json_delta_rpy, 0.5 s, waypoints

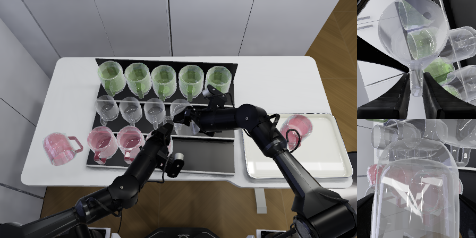R 322 -10 223, 25 71 -66, 1 -68 -74, 76. L 290 44 244, 86 -38 -33, -23 30 -93, 13. Camera -7 -7 881, 46 3 -89, 2 -100 -2

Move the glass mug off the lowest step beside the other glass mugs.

{"right": {"position": {"x": 0.3, "y": 0.2, "z": 1.1}, "rotation": {"roll": 0.0, "pitch": -0.1, "yaw": 0.0}, "grip": 0.99}, "left": {"position": {"x": 0.3, "y": 0.0, "z": 0.6}, "rotation": {"roll": -0.1, "pitch": -0.1, "yaw": 0.0}, "grip": 0.00}}
